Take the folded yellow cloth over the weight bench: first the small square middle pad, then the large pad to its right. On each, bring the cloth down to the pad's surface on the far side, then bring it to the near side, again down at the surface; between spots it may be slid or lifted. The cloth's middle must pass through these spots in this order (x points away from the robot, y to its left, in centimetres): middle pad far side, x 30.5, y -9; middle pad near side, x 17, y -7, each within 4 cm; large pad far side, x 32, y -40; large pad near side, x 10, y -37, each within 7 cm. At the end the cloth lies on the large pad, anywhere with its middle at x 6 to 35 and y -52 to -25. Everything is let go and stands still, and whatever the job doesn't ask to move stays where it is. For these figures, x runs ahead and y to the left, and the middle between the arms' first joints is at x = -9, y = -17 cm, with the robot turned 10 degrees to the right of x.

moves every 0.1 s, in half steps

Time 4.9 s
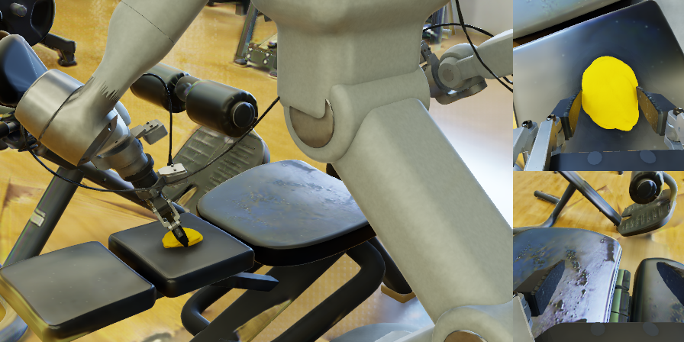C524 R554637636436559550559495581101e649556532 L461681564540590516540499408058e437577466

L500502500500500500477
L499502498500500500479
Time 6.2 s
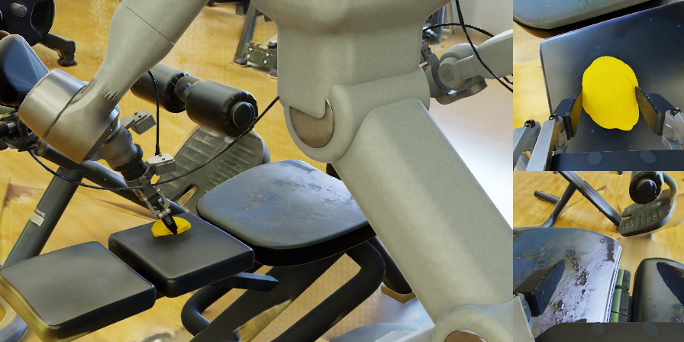C524 R554637636436559550559495581101e649556532 L454678573539590520547499412056e436579473

L470512546
L473524543
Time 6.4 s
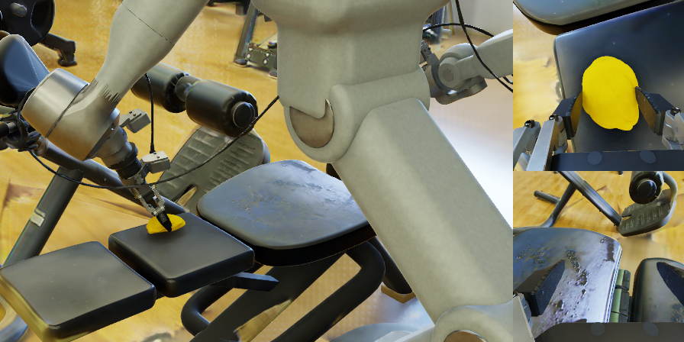C524 R554637636436559550559495581101e649556532 L451680578539590520547499412056e436580477

L503518503
L531506464
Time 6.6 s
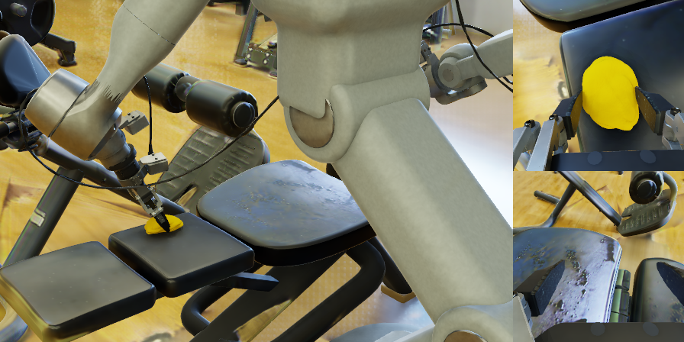C524 R554637636436559550559495581101e649556532 L451681578538590521547500412056e437580477

L550504438
L555504433
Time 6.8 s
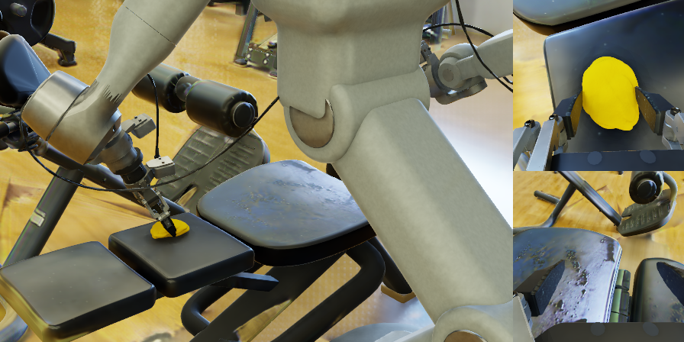C524 R554637636436559550559495581101e649556532 L455681573538590521547501412056e437579472

L557504434
L558504432
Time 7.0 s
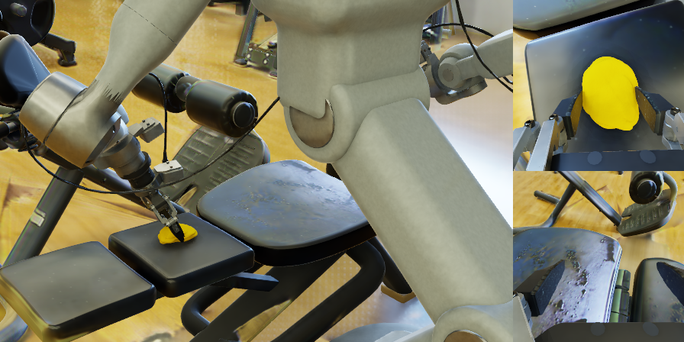C524 R554637636436559550559495581101e649556532 L459681567538590521547501412056e438578466

L558504432
L556504431
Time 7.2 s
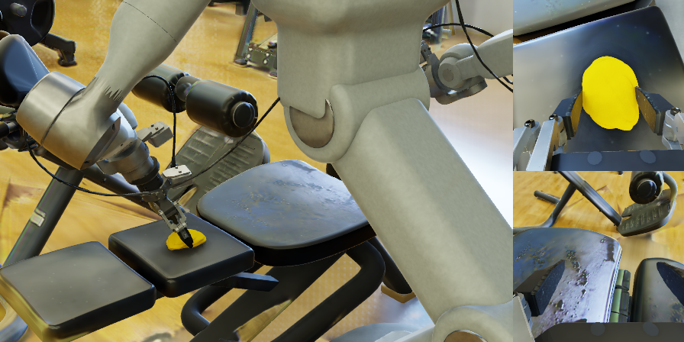C524 R554637636436559550559495581101e649556532 L464681561538590521547500412056e439576460

L555504433
L555504435
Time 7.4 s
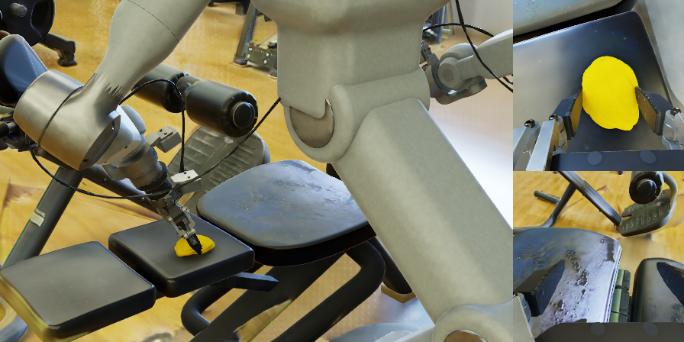C524 R554637636436559550559495581101e649556532 L469681555538590521547500412056e440574456

L544490482
L532478528
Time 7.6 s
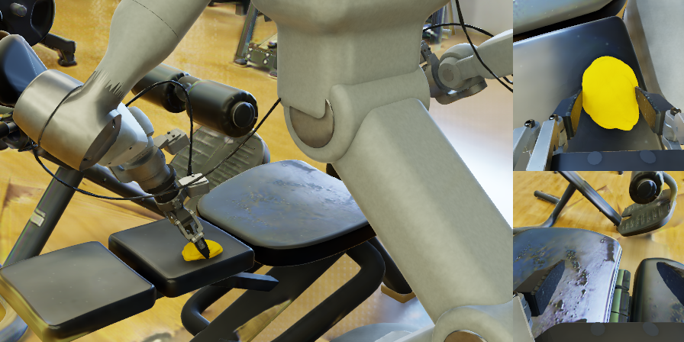C524 R554637636436559550559495581101e649556532 L472680553539590519547498412056e441574455

L529474567
L529478577
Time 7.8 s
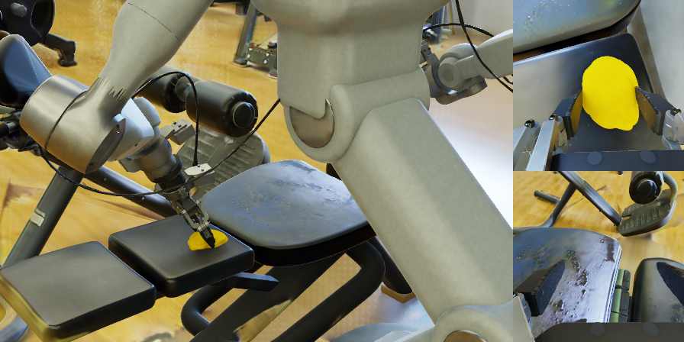C524 R554637636436559550559495581101e649556532 L475678560539590519547498412056e441577459

L528484573
L524490570
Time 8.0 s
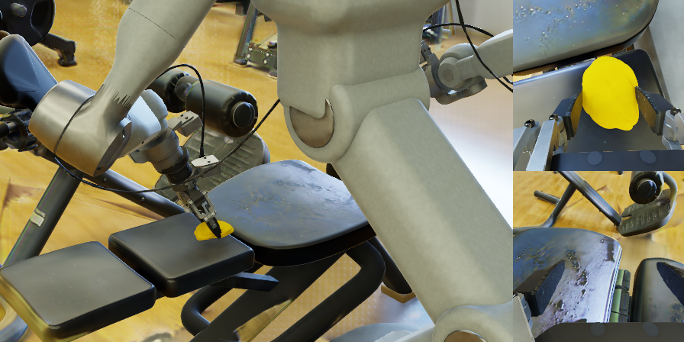C524 R554637636436559550559495581101e649556532 L478677567539590519547499412056e442581465

L524492572
L524492570
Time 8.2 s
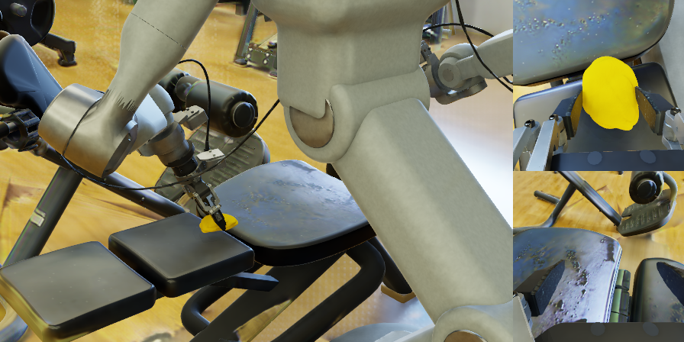C524 R554637636436559550559495581101e649556532 L480676574539590519547499412056e443583471

L524494572
L524496572
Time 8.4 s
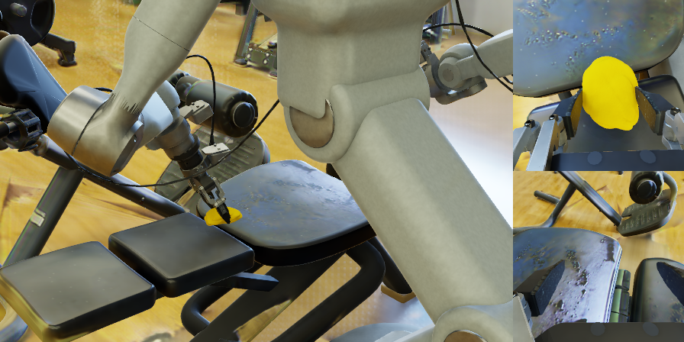C524 R554637636436559550559495581101e649556532 L482676581539590519547499412056e445586477

L524496570
L524496570
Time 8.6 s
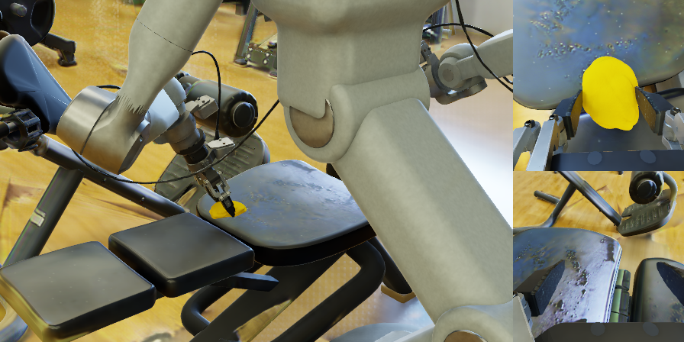C524 R554637636436559550559495581101e649556532 L484676587539590520547499412056e446588483

L524498572
L524498570
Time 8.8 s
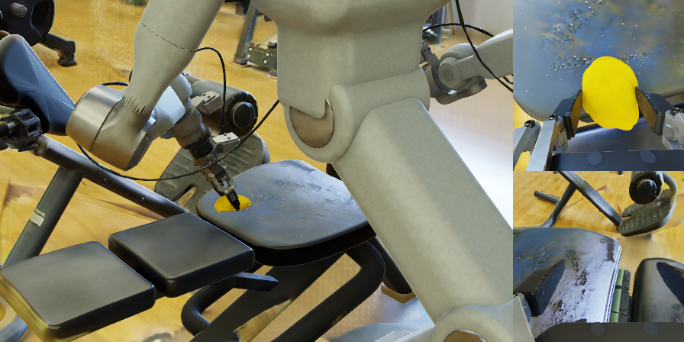C524 R554637636436559550559495581101e649556532 L487676594539590520547499412056e447589490

L525500568
L524500570
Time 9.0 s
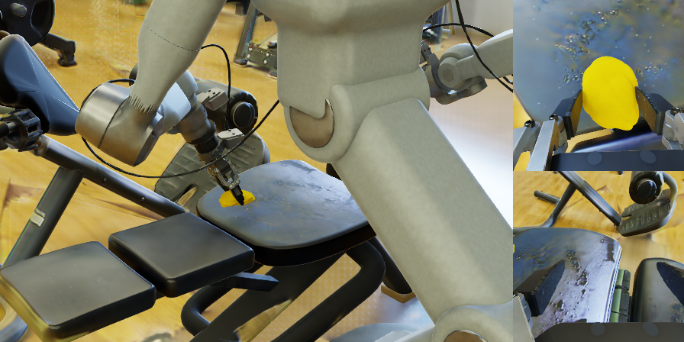C524 R554637636436559550559495581101e649556532 L489676601539590520547499412056e449590497

L525500568
L523500567
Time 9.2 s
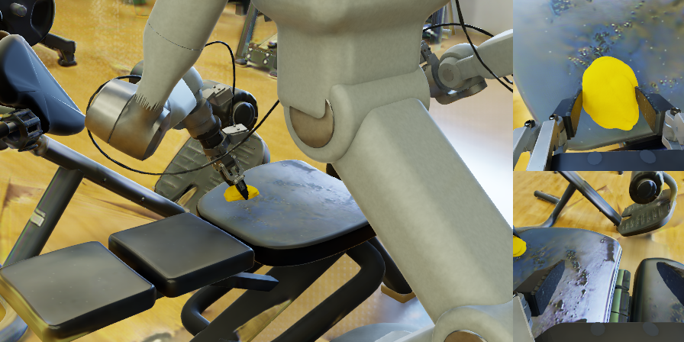C524 R554637636436559550559495581101e649556532 L492676608539590520547499412056e451591504

L522502569
L522502569
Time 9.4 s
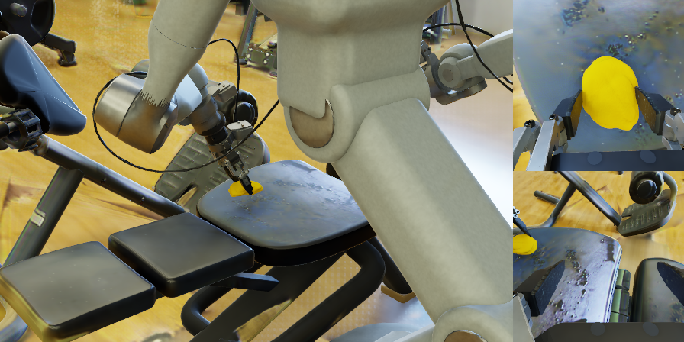C524 R554637636436559550559495581101e649556532 L494676615539590519547499412056e454591510

L522504569
L522508569
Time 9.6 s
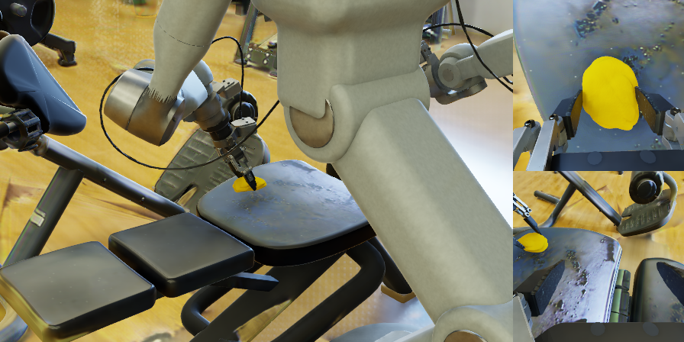C524 R554637636436559550559495581101e649556532 L496677621539590520547499412056e456590517

L523508567
L521516565
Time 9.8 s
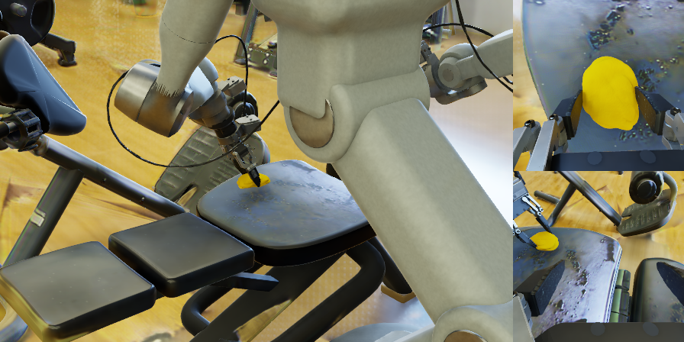C524 R554637636436559550559495581101e649556532 L499678628539590520547499412056e459589524

L521524565e521474577
L518526560e517468576
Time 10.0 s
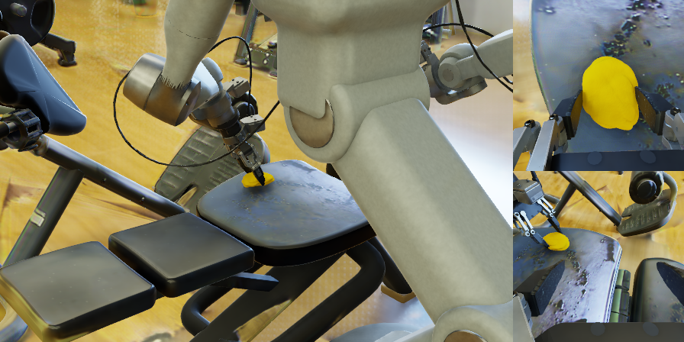C524 R554637636436559550559495581101e649556532 L501680635540590520547499412056e461587531

L524514510
L535506465
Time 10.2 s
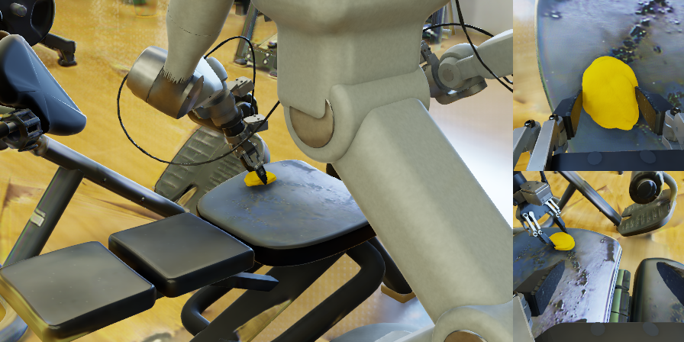C524 R554637636436559550559495581101e649556532 L503681636539590521548500412056e462586533

L548506438
L555506433
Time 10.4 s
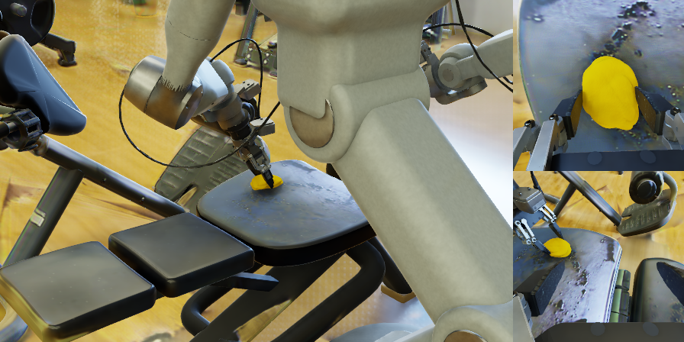C524 R554637636436559550559495581101e649556532 L507681630538590521548500412056e461589527

L555506433e491518451
L555506433e491514453
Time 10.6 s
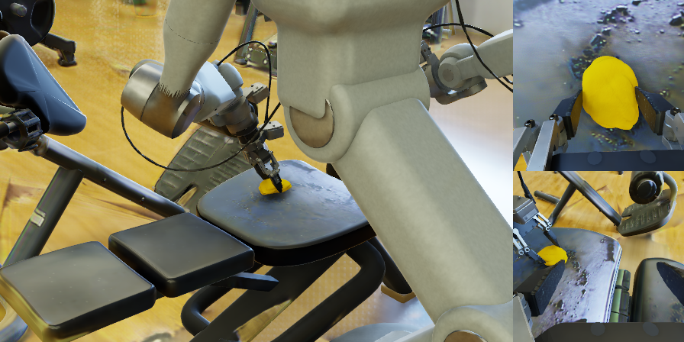C524 R554637636436559550559495581101e649556532 L512681625538590521548500412056e461591522

L554506431
L555506433
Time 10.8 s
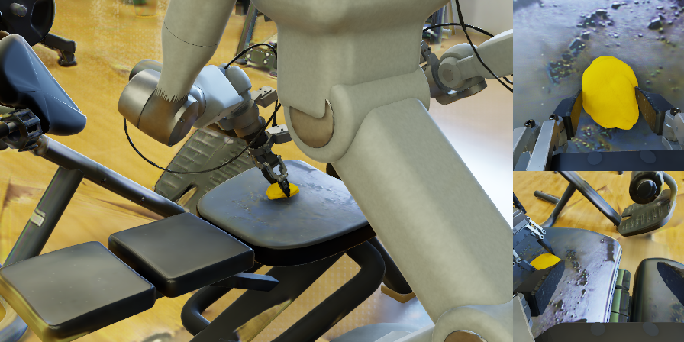C524 R554637636436559550559495581101e649556532 L516681619538590521548500412056e460592517

L555506433
L556504431
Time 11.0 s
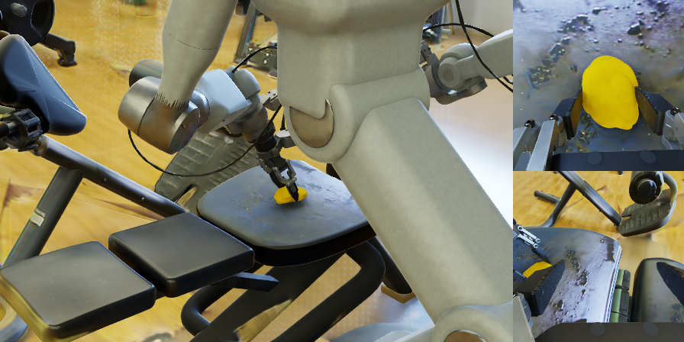C524 R554637636436559550559495581101e649556532 L520681613538590521548500412056e461594513

L556504431
L555504433
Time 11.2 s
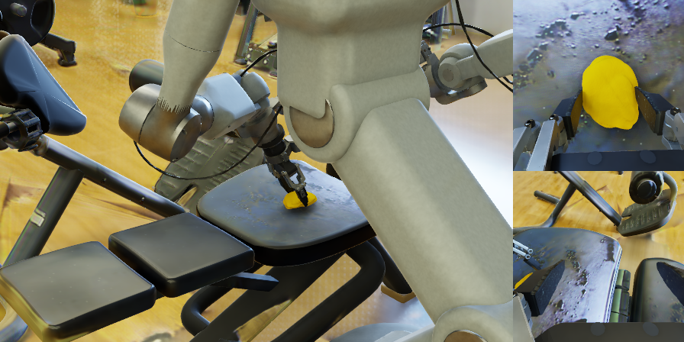C524 R554637636436559550559495581101e649556532 L525682607538590521548500412056e462595508

L555504433
L553504433
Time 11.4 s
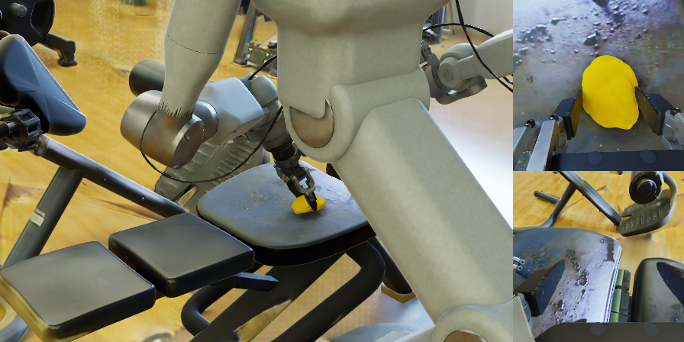C524 R554637636436559550559495581101e649556532 L530682602538590521548500412056e463596504

L547504441
L541504450e528512461
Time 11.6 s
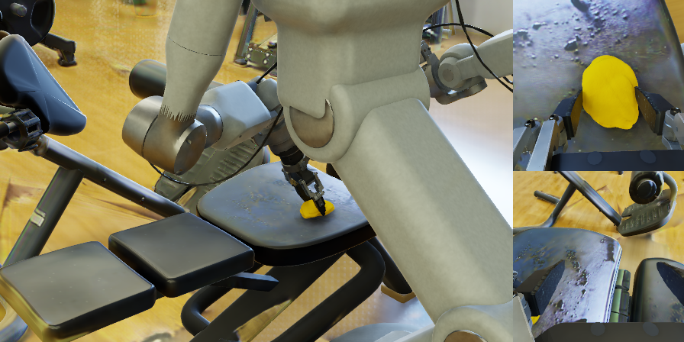C524 R554637636436559550559495581101e649556532 L533682597538590521547501412056e465597500

L524504467498502500530e523508475
L517502479497500497530
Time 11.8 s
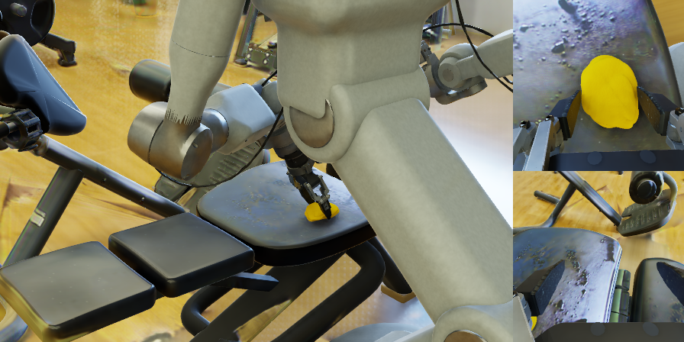C524 R554637636436559550559495581101e649556532 L536682594539590520547499412069e467598498

L506500493498500500524
L501498502500500500508
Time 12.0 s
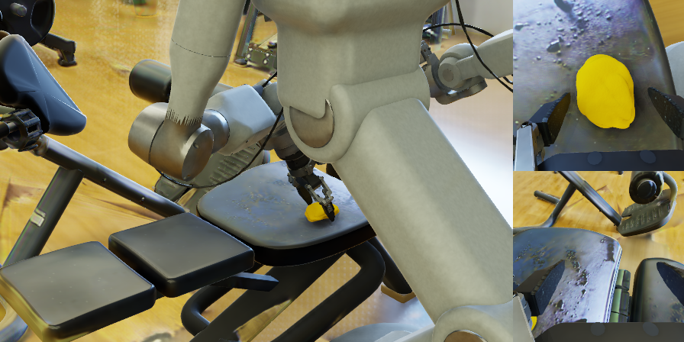C524 R554637636436559550559495581101e649556532 L536683594539590519547499412084e467598497

L501498502
L501498502
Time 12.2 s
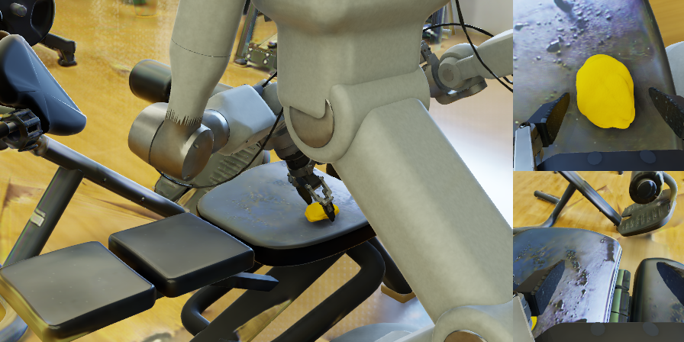C524 R554637636436559550559495581101e649556532 L536683594539590519547499412085e467598497

L501498502
hold
L487452503
L470406505
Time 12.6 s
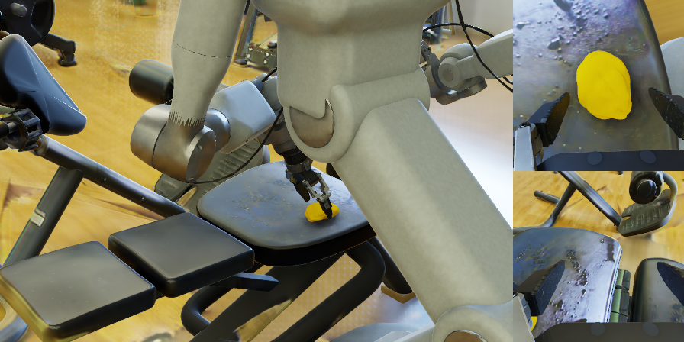C524 R554637636436559550559495581101e649556532 L533677593538591518545499411085e469598496

L482424514
L498470510
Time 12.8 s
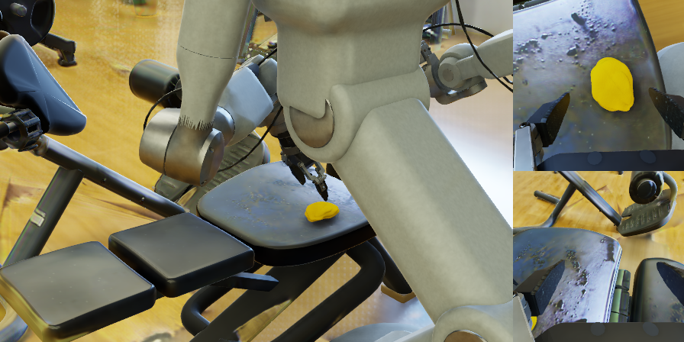C524 R554637636436559550559495581101e649556532 L532671595539590520546499411085e472599494

hold
hold
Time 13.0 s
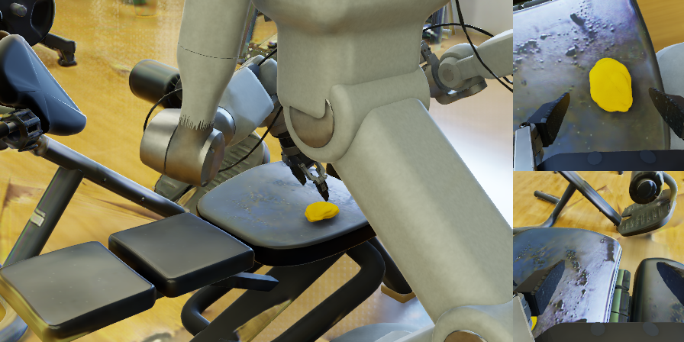C524 R554637636436559550559495581101e649556532 L532671594539590520546499411085e472599494

hold
hold
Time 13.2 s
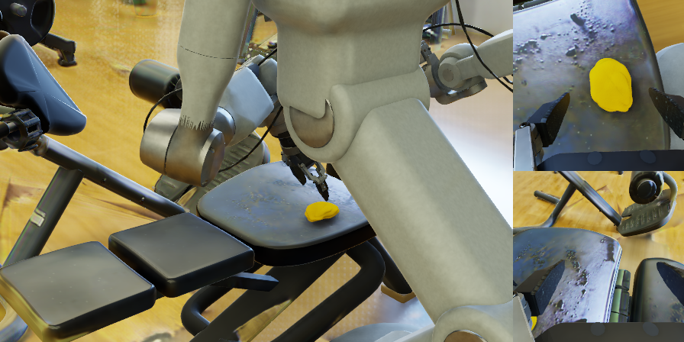C524 R554637636436559550559495581101e649556532 L532671594539590520547499411085e472599494

hold
hold
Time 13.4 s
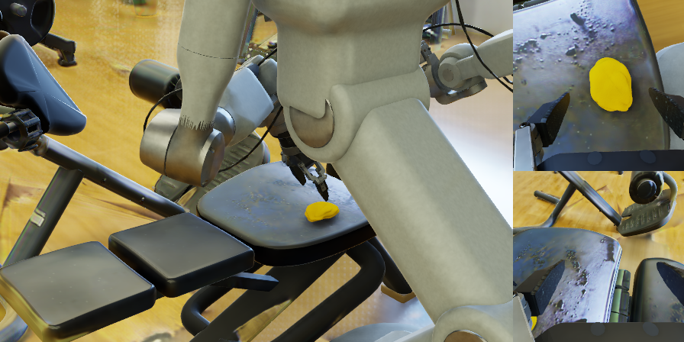C524 R554637636436559550559495581101e649556532 L532671594539590520547499412085e472599494

hold
hold
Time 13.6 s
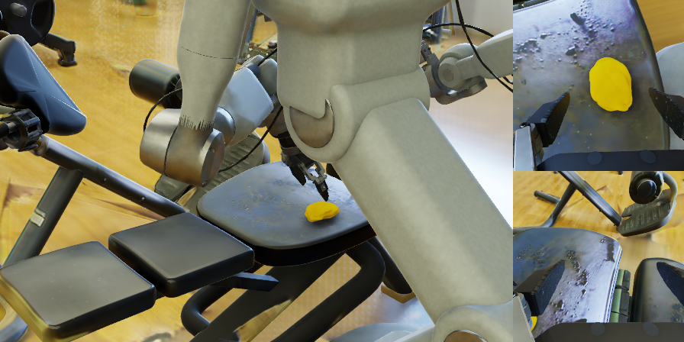C524 R554637636436559550559495581101e649556532 L532671594539590520547499412085e472599494

hold
hold
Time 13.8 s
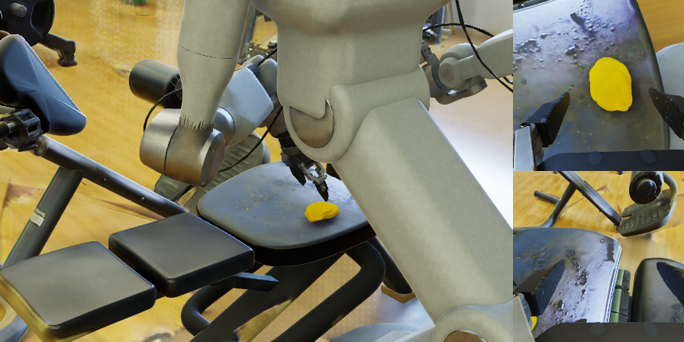C524 R554637636436559550559495581101e649556532 L532671594539590520547499412085e472599494

hold
hold
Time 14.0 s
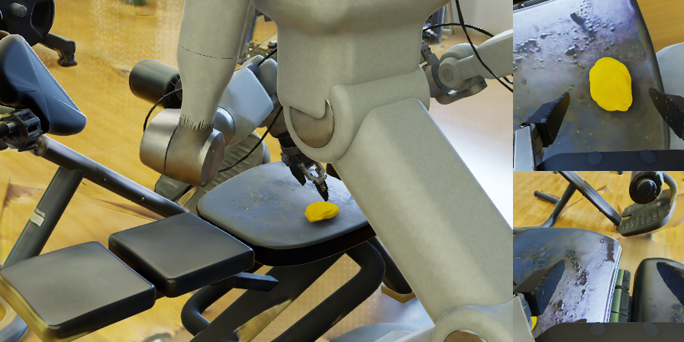C524 R554637636436559550559495581101e649556532 L532671594539590520547499412085e472599494

done
